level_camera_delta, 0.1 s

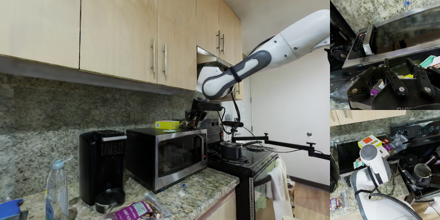R 167 61 803, -18 87 45, -93 0 -37, 46. Camera 353, 0 -4 100, 100 0 0

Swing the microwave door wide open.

R549525508501501501499
